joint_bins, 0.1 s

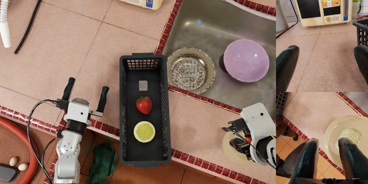R joints 2 -100 -24 -15 106 77 6, 224 -232 149, 36 22 -91, 37 -93 -7, 24. L joints -9 9 1 0 -1 2 -14, 377 143 72, 98 -20 -4, -20 -97 -15, 73. Camera 76 5 922, 32 1 -95, 2 -100 0

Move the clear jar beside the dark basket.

130 132 124 126 126 130 126 83 128 128 128 128 128 128 128 255
